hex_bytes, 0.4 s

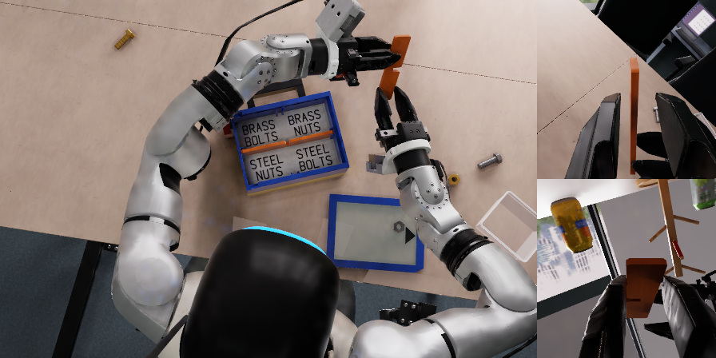R 180 810 279, -22 18 96, -95 -27 -17, 25. L 171 754 323, 95 26 17, 29 -55 -78, 25. Camera 920, 0 98 18, 100 0 0

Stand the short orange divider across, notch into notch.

800800800800800800FFF8007FE837800800800AF4
